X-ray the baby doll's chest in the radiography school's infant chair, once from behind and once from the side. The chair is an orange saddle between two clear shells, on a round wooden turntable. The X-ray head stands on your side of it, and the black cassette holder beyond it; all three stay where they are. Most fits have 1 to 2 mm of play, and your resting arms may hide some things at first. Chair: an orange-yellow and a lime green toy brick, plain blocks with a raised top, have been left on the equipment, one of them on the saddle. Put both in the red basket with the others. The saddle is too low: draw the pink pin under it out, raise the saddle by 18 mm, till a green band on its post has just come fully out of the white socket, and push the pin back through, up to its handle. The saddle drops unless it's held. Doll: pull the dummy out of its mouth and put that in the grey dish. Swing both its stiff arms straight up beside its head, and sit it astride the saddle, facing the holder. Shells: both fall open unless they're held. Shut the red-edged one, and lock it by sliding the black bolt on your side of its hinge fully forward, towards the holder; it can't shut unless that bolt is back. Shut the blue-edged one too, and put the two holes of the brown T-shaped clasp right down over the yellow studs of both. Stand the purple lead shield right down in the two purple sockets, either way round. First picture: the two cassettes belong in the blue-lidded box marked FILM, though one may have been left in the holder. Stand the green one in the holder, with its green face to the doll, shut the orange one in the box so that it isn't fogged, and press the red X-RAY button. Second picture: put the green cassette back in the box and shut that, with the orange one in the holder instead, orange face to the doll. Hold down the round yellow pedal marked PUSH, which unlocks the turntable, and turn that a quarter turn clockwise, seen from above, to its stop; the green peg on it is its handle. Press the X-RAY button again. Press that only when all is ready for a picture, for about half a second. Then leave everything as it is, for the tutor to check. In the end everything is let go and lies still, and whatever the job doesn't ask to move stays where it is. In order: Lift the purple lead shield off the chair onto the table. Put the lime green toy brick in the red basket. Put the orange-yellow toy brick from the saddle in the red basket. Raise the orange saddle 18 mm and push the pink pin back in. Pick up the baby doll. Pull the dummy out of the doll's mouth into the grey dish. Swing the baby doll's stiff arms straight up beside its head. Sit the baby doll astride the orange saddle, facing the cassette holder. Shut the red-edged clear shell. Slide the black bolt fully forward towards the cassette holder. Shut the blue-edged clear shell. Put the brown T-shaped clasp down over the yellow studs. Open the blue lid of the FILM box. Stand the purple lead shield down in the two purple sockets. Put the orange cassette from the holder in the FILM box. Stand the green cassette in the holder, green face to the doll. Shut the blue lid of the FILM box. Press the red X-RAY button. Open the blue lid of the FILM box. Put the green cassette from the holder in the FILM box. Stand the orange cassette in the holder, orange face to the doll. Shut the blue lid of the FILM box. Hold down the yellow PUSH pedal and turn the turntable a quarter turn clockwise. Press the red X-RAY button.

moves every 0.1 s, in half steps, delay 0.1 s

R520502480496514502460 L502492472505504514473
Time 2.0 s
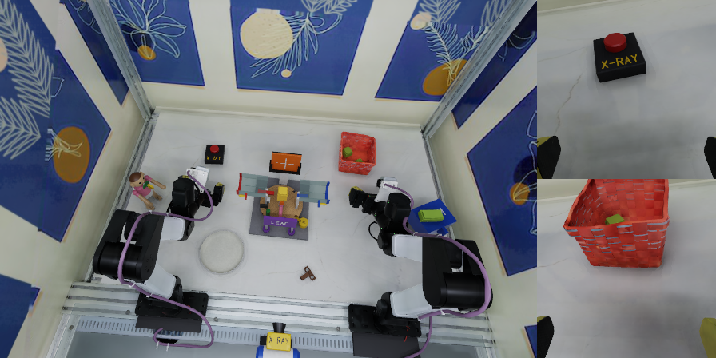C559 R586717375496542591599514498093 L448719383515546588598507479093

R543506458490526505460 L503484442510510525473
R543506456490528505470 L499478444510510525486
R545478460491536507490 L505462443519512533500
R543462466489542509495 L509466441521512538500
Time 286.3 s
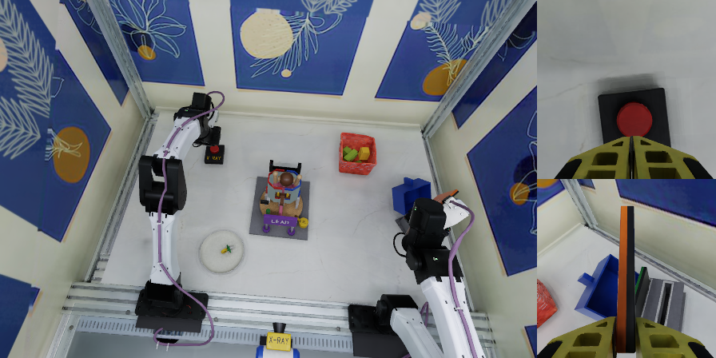C559 R613681340560544567565521427010 L449717423506590542599499488000

R412458527492438495491
R410454529494436495491
R410456531496436494491
R410458529496436494491
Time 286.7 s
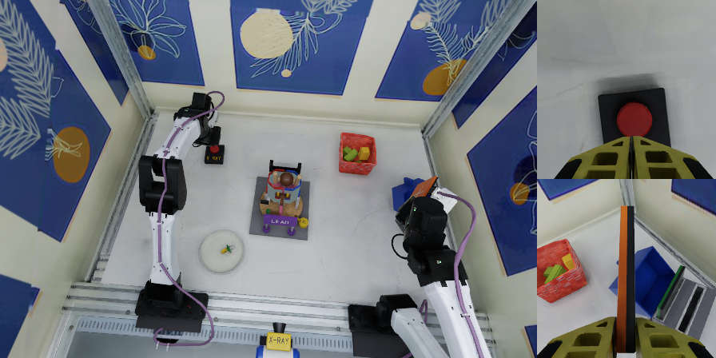C559 R602676344542545579583516447010 L449717423506590542599499488000

R406458532498436494491
R404458532498434494491
R402460534498434496491
R402462534498432496491
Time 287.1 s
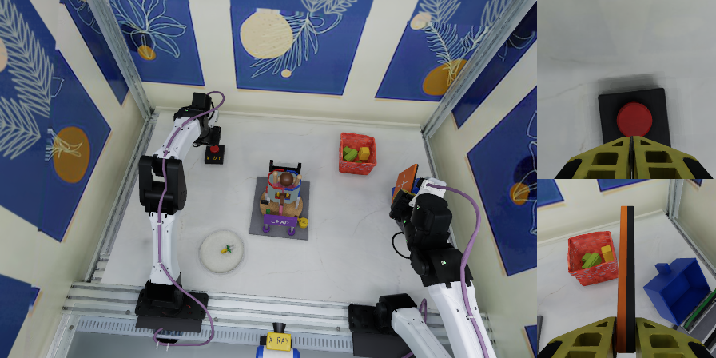C559 R593671346525544586594512467010 L449717423506590542599499488000

R402462534500432496491
R402458534502432496491
R402454534504432498491
R402452534504430498491
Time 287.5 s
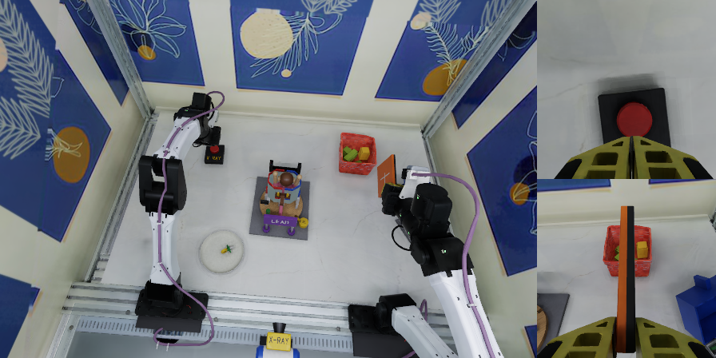C559 R583669351504547588599507492010 L449717423506590542599499488000

R402454534506430498491
R402454532506430498491
R404454532508430499491
R402454532508430499491
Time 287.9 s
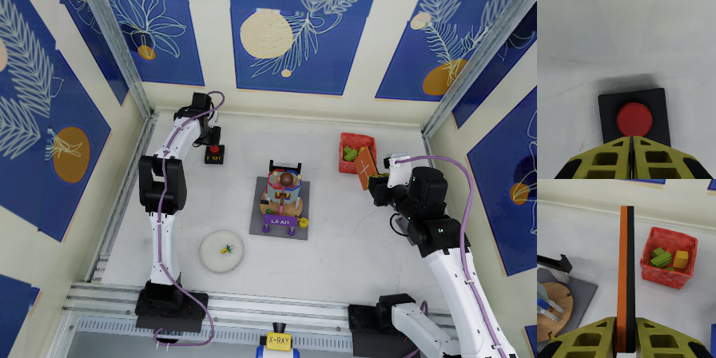C559 R570667357478551583597503524010 L449717423506590542599499488000

R404460530506430500491
R406460528506432500491
R408466524504430500491
R407476520502430500491
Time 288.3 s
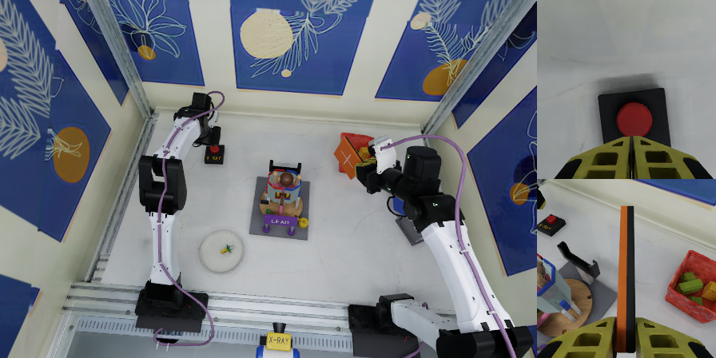C559 R560664365458551575587499549010 L449717423506590542599499488000

R407488516500430500491
R407494512498430500491
R406498508498428502491
R406500508496428502491
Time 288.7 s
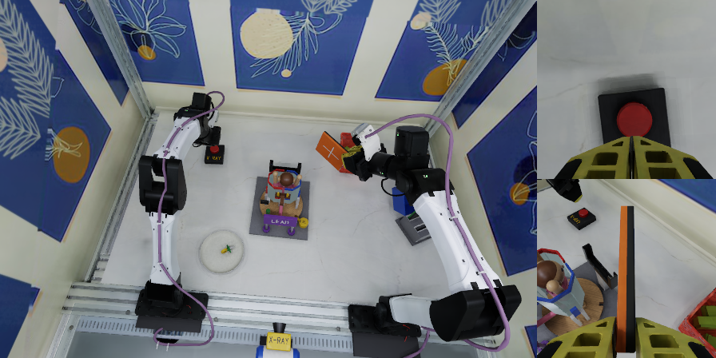C559 R551664371442553562570495571010 L449717423506590542599499488000

R406504508496428502491
R406508506494428502491
R410520509492432503491
R415530511490434503491
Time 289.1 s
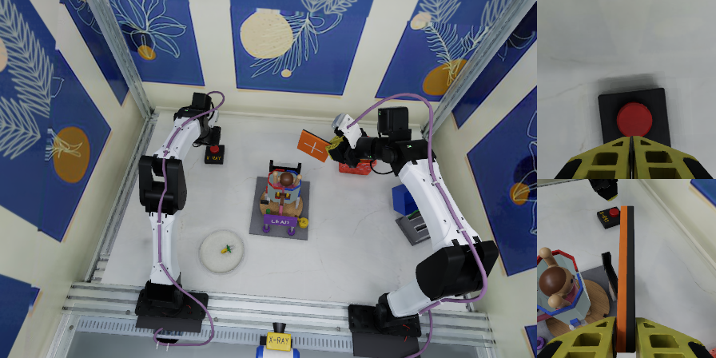C559 R541666378431556546550491586010 L449717423506590542599499488000

R432526500488446505491
R442532497487454507491
R449530492485460509491
R450526498485464511491
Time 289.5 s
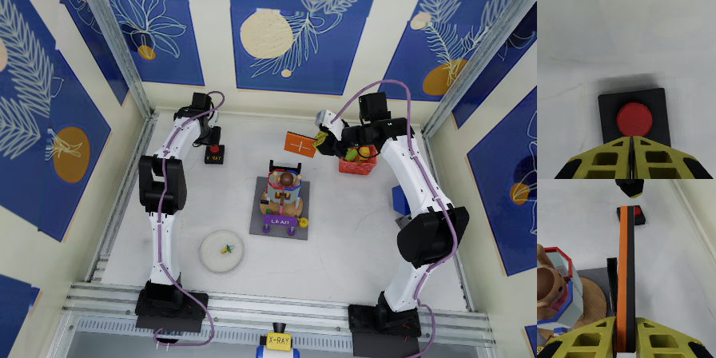C559 R533671385425560530529489595010 L449717423506590542599499488000

R451528494483468511491
R457526488483472511491
R464522477483478511491
R470518472483482513491
